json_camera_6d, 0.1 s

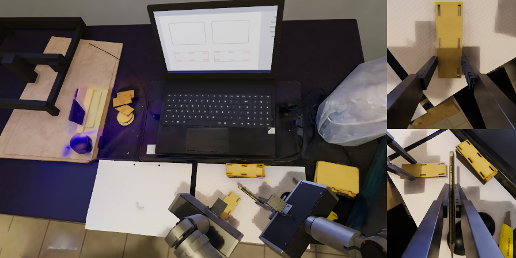R 170 184 705, -34 -1 94, 65 -73 23, 7. L 69 235 749, 30 21 93, 78 51 -36, 35. Camera 809, -15 -41 -90
{"right": {"position": [0.170, 0.184, 0.705], "rotation": [-0.684, -0.684, -0.253, 0.646, -0.729, 0.226], "gripper": 0.007}, "left": {"position": [0.069, 0.235, 0.749], "rotation": [0.546, -0.838, 0.010, 0.782, 0.505, -0.365], "gripper": 0.035}}

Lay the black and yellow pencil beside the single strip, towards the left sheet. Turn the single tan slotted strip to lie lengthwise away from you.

{"right": {"position": [0.179, 0.185, 0.703], "rotation": [-0.679, -0.688, -0.256, 0.650, -0.726, 0.226], "gripper": 0.001}, "left": {"position": [0.073, 0.237, 0.748], "rotation": [0.489, -0.872, 0.028, 0.824, 0.451, -0.343], "gripper": 0.030}}
